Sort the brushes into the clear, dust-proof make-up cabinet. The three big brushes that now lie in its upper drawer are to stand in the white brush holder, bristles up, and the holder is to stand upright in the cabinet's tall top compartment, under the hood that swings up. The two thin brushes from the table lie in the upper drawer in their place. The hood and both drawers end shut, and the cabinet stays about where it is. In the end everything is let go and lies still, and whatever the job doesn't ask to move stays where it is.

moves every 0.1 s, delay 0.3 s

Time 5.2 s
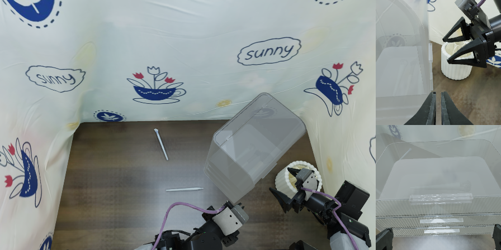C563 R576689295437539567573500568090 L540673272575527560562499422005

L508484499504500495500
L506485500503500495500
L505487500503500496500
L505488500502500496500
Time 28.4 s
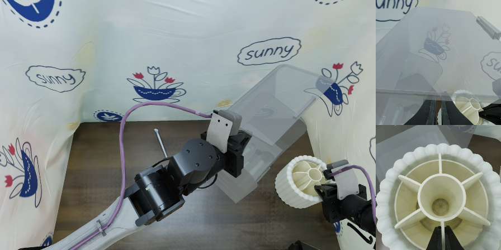C563 R587658282481579558595500531002 L535621304577520560562455436005

R499498500
hold
hold
R491499512500495500498
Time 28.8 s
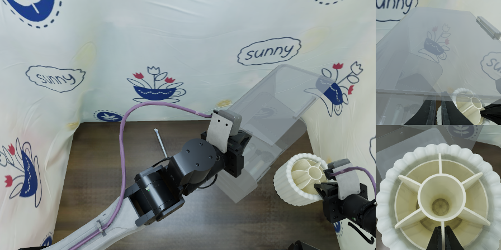C563 R586656282479577560595500532002 L535621304577520560562455435005

R482499524500489500498
R481498528501488499498
R484499535501490499498
R484498538502491498498
R485497536503491498498
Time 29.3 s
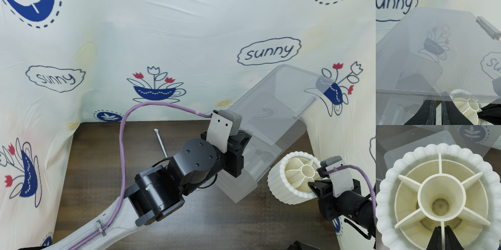C563 R581656284472577557591502542002 L535621304577520560562455436005

R483496537504491498498
R482497538504492498498
R483497534504493498498
R482500535503493498498
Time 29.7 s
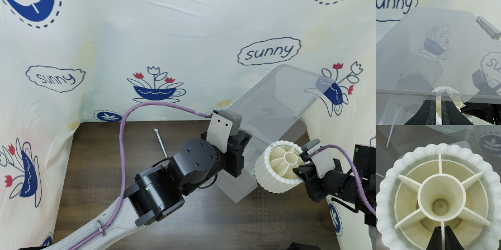C563 R574657294463578550583504555002 L535621304577520560562455436005

R481501536503494498498
R484500531503495498498
R484506532504496498498
R484510531504496498498
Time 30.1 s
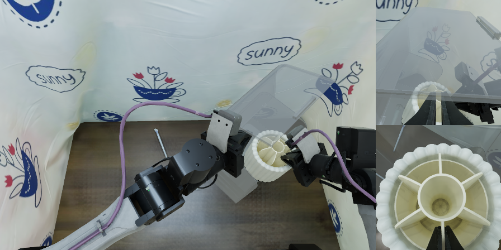C563 R567657303457578546576504564002 L535621304577520560562455436005

R488519525504497498498
R495526518503500498498
R501522510503502498498
R502523506502502498499
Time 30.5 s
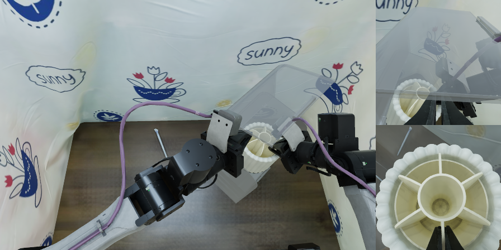C563 R560660311454578543571503571002 L535621304577520560562455436005

R502518506503502498498
R502519505503502499498
R502514504503502499498
R502512503503502499498
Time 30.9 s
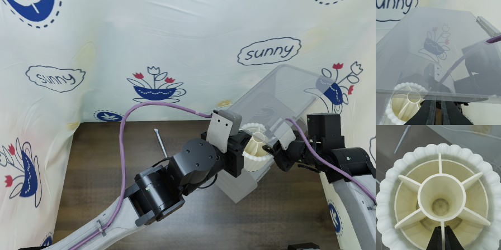C563 R559667313453578542570503571002 L535621304577520560562455436005

R502509503503502499498
R502510503503502498498
R502511502502502498498
R502512502502502498498
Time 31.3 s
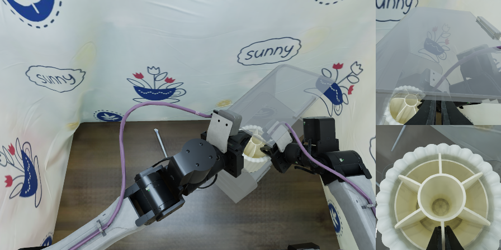C563 R559672313453578542570503571002 L535621304577520560562455436005

R502512502502502498498
R502510502502502498498
R502507502502502498498
R502505501502502498498
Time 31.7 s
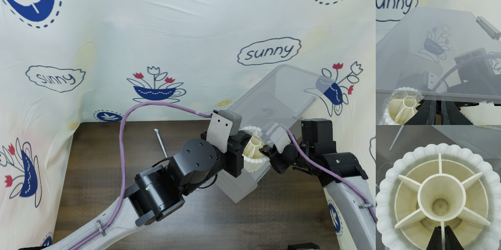C563 R559675314453578543570503571002 L535621304577520560562455436005

R503505501
R503504500
R503504500
R503504500
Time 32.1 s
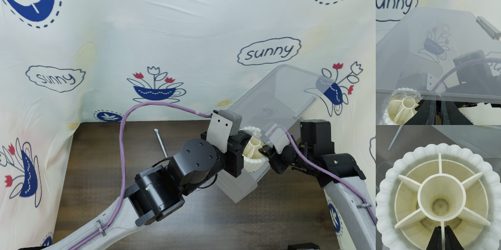C563 R559676314453577543570502571002 L535621304577520560562455436005

R502504500
R502503500
R502503500
R502503500
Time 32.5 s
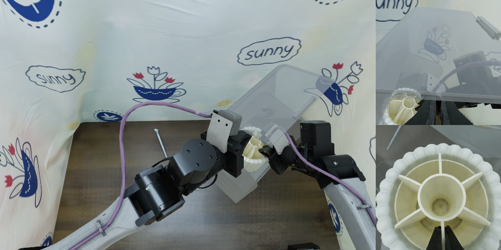C563 R559676314454577544570501571002 L535621304577520560562455436005

R501502500
R501502499
R501502499
R501502499
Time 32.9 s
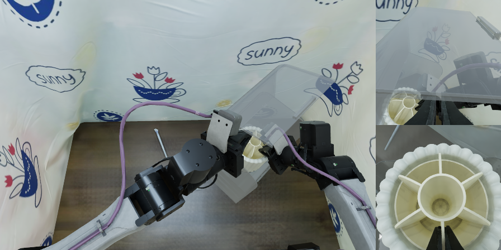C563 R559676314455577545571500570002 L535621304577520560562455436005

R501502499
R501502499
R501502499
R501502499
R501502499
R501502499
R501502499
R501502499
R501502499
R501502499
R500502499
R500502499499500500515
R500502499499500500515
R500502499499500500511
R499501499
R499501499
R499501499
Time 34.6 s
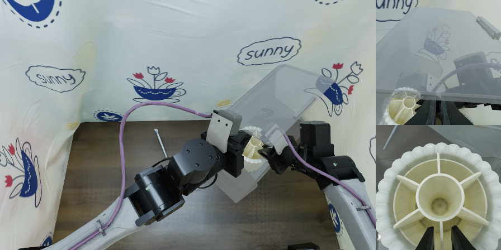C563 R560676314456577546571500570015 L535621304577520560562455436005

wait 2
R503490495
R508478490
R513467484
R517459481503499501500
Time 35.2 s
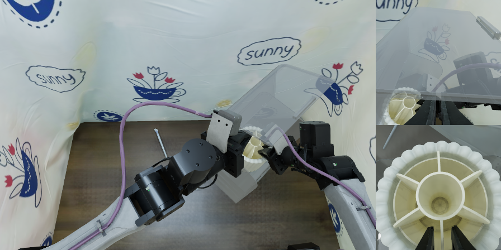C563 R560677314456578545571500570015 L535621304577520560562455436005

R521468473505498503500
R524480466505497504500
R524491464504496504500
R518510466504495504540
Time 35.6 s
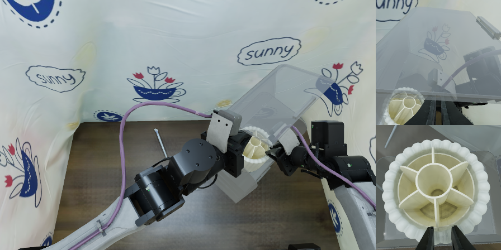C563 R565670311457578545573501568015 L535621304577520560562455436005

R513524470504493505540
R509529474505493505540
R504530485507494505535
R499530493509494504526
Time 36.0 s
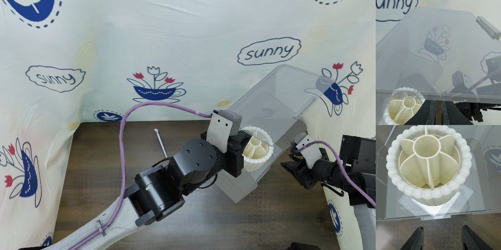C563 R575669302456575549575501566044 L535621304577520560562455436005

R497532500510494504509
R499532505511496503500
R500532507512497503500
R500528508513497502500
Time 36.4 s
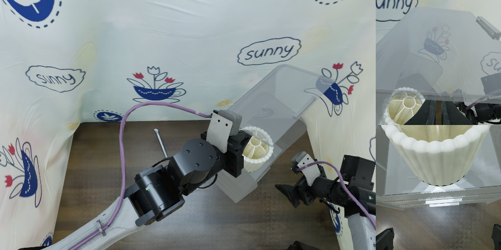C563 R577683294451573547573506568088 L535621304577520560562455436005

R501515510512497501500
R501510511512497501500
R501508510511498501500
R500513507509498502500
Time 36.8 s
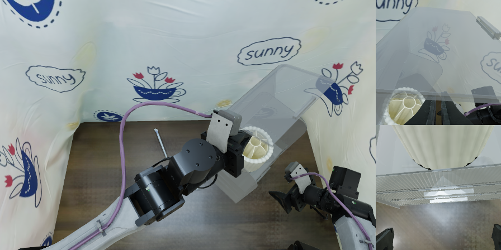C563 R577697293447570548572507569089 L535621304577520560562455436005

R500511506508498501500
R500507507507498501500
R501504506507498501500
R500503505506499501500
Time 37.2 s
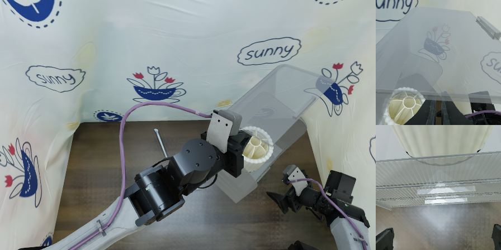C563 R577703294446567551572505569089 L535621304577520560562455436005

R500503504506499501500
R499503504505499501500
R500503504505499501500
R500501504504499501500
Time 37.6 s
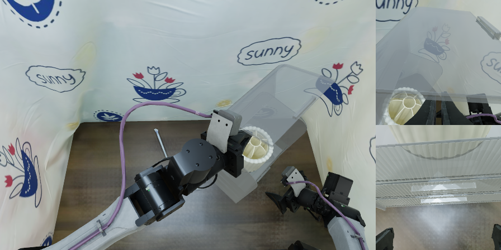C563 R577706294446565553572503570089 L535621304577520560562455436005

R500498503504499501500
R499496503504499501500
R499496502504499501500
R499496502503499501500
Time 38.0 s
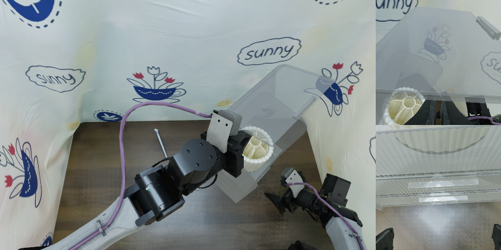C563 R577708295446565554572502570089 L535621304577520560562455436005

R499496502503499502500
R499496502503499501500
R499497501
hold
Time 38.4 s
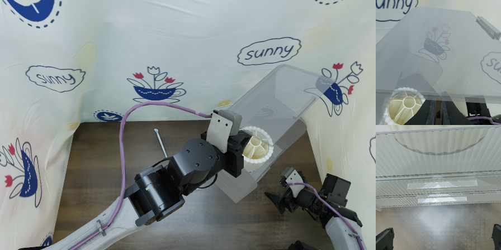C563 R577708295445564554572502570089 L535621304577520560562455436005

hold
hold
hold
hold
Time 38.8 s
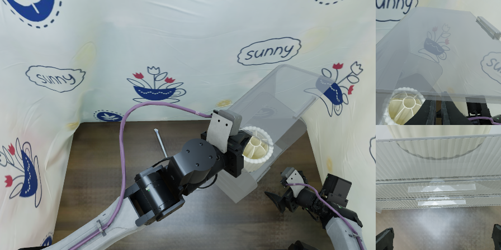C563 R577707295445562556571501570089 L535621304577520560562455436005

R495503506
R490506511
R489507513
R492507514
R497505515499503499500
R498505514499503499500
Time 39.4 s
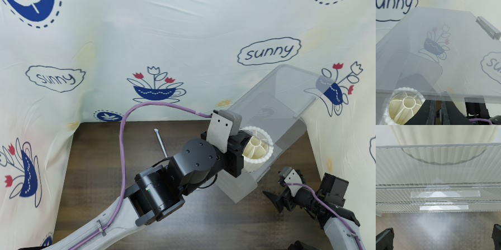C563 R575708296443561555569500572089 L536621304577520560562455436005

R499505512499503498500
R498504511499503498500
R498504510499503498500
R497505510498504498500
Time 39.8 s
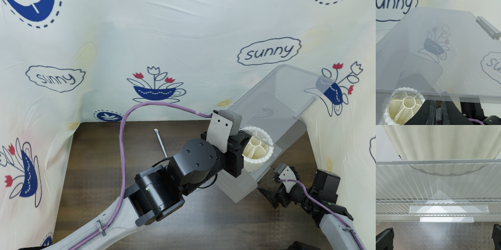C563 R572709299442561554569501572089 L536621304577520560562455436005

R499504508498504498500
R501504506499503498500
R503504505499503499500
R503504504498503499500
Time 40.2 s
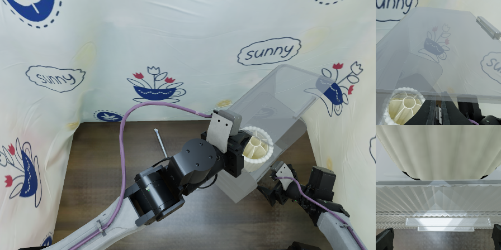C563 R570709301442561555569501572089 L536621304577520560562455436005

R503504503498503499500
R503503502498503499500
R502503502
R501502502
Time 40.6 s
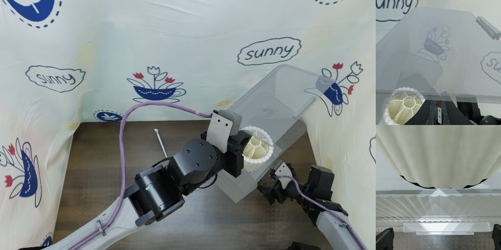C563 R570710302443561555570501572089 L536621304577520560562455436005

hold
hold
hold
hold
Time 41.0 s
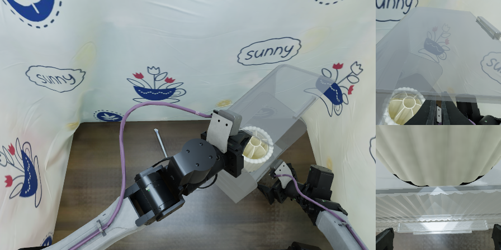C563 R570710303444562555571501570089 L536621304577520560562455436005

R500499500501499500495
R500499500501499500495
R500499500501499500491
R500499500500499500491
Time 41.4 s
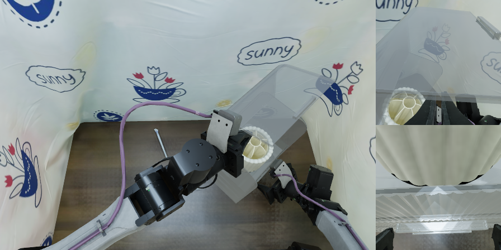C563 R571711303445562555571501570088 L536621304577520560562455436005

R500499500500499500491
R500499500500500500491
R500499500501500500491
R501499500501500499495
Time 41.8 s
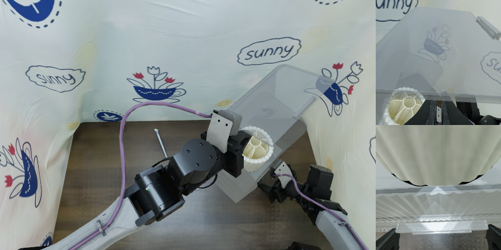C563 R570711303444562555571501570077 L536621304577520560562455436005

R501499501501500499495
R502499499500500499495
R503499497500500499506
R507499493499500498500
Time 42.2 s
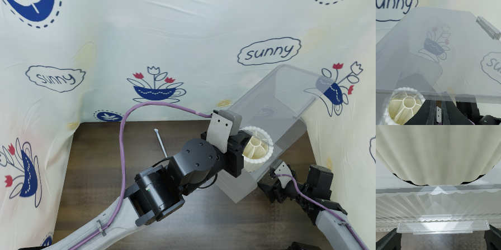C563 R570711303444562555571502570075 L536621304577520560562455436005

R509499489498499497500
R513499485497499496500
R516499482496499495500
R520499478494499494500
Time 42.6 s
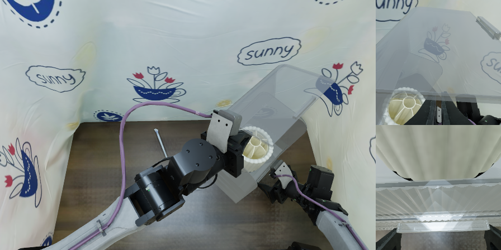C563 R571711302444562555571502570075 L536621304577520560562455436005

R523499475493499493500
R526499471492499492500
R528499468492499491500
R530499467491499490500
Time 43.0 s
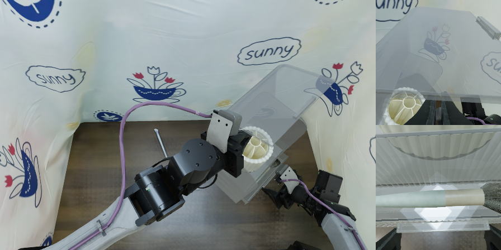C563 R576711297447566553571501570075 L536621304577520560562455436005

R529499467491499490500
R522499475492499492500
R519499478493499493500
R517499481494499494500
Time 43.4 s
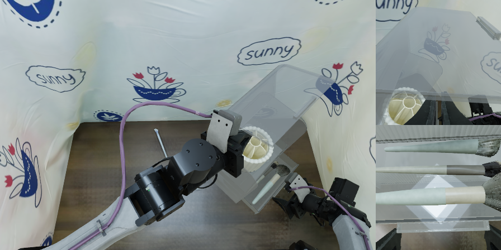C563 R584711288451572548571501570075 L536621304577520560562455436005

R518499482494499493500
R516499485495499494500
R514499487495499494500
R513499488495499495500
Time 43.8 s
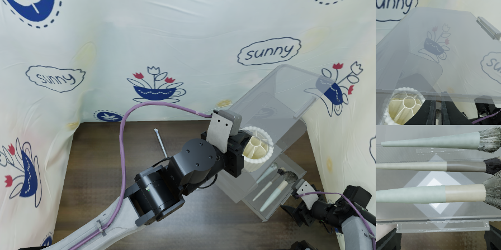C563 R590711283455577545571501570075 L536621304577520560562455436005

R512499489496499495500
R512499490496499495500
R511499490496499496500
R511499491496499496500
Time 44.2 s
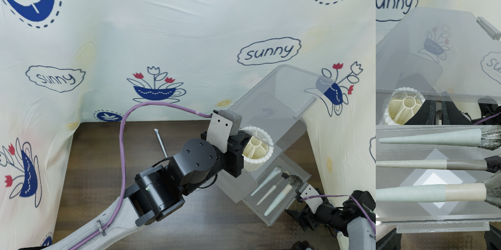C563 R593711279457579543571501570075 L536621304577520560562455436005

R509499493496499496500
R507499495497499497500
R505499496497500497500
R505499496498500497500
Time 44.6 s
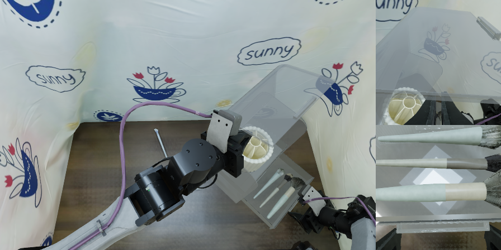C563 R595711277458581542571500570075 L536621304577520560562455436005

R505499497498500497500
R505500497498500497500
R504500497498500498500
R504500498
R503499499
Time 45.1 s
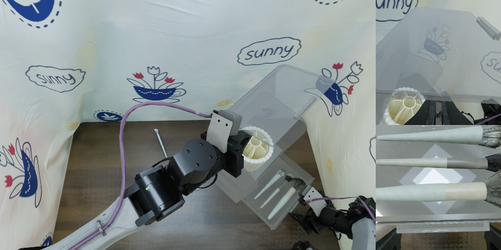C563 R595711277459581541571500571075 L536621304577520560562455436005

hold
hold
hold
hold
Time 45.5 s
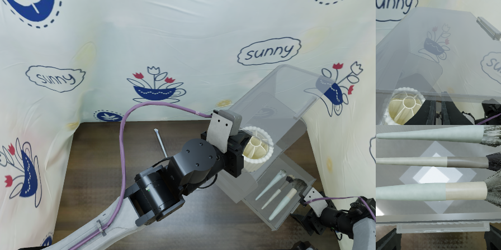C563 R596711276460583539571500571075 L536621304577520560562455436005

hold
R500500501501500500514
R500500501501500500511
R498500501500500501507
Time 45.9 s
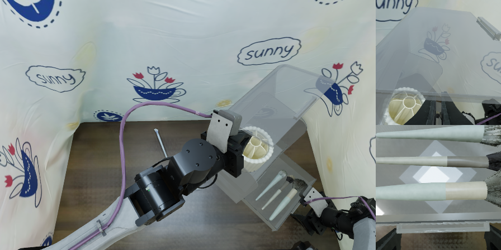C563 R596711276460583539571500571075 L536621304577520560562455436005

R495501499
R495501499
R495501499
R495501499
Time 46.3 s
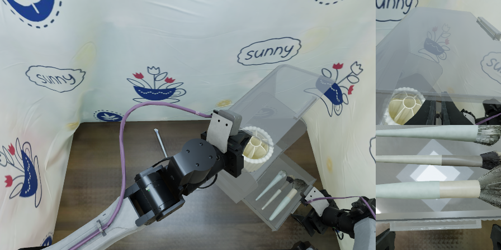C563 R598710277462584540571498571086 L536621304577520560562455436005

R495501499
R498486496
R500472494
R500466496497506501460
R499469498495512500460
R494483498491518501461
R493494500488523502482
R496500502486527501490
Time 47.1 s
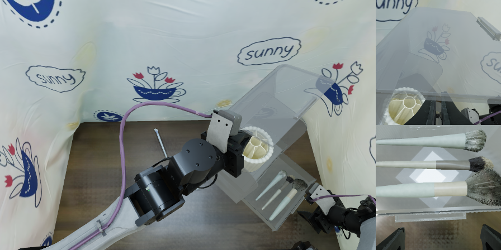C563 R599703277464584541573497569058 L536621304577520560562455436005

R500502504486529499500
R504503506487531498500
R507504507488533497500
R508503508488533496500
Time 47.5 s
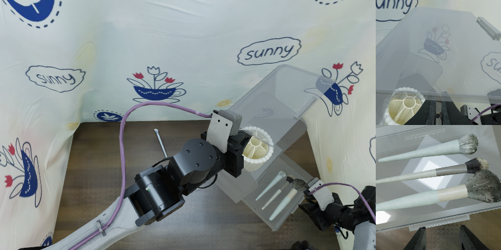C563 R596700278470587539583504555029 L536621304577520560562455436005

R509502509489533495500
R509501510490533494500
R511499512491534493500
R511497514492534493500
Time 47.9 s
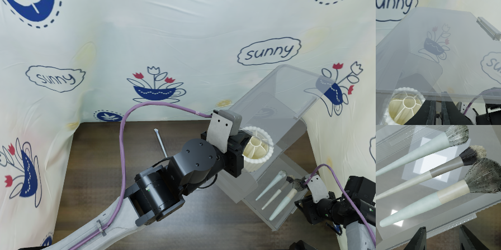C563 R594701279479593532594510532029 L536621304577520560562455436005

R512496515492534493500
R511496515493533493500
R510496514493533493500
R509497512493532493500
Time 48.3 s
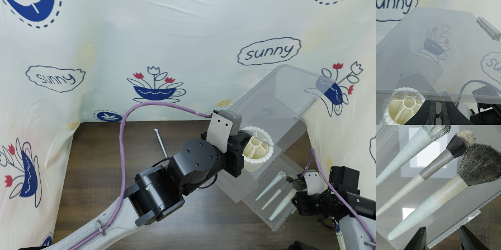C563 R593702280490597522599510505029 L536621304577520560562455436005

R508497512492532493500
R507497511492531493500
R506497509491530493500
R505497508491530492500
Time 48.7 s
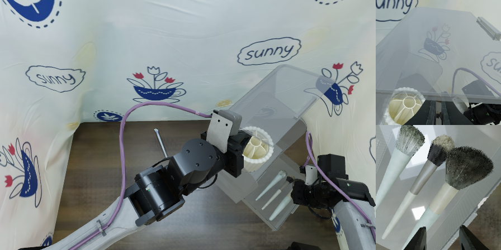C563 R593703284498599513597505476029 L536621304577520560562455436005

R505497507491530492500
R505497506491530493500
R505497505491529493500
R505497502493521494500
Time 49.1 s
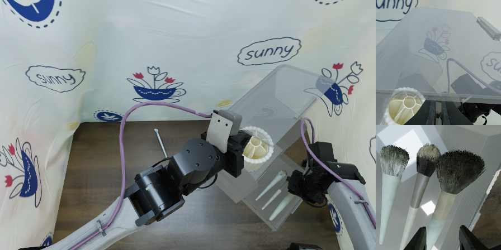C563 R593703288504600502587498451029 L536621304577520560562455436005

R505497500496513494500
R505496497498507495500
R505496498499503495500
R505496499500501495500
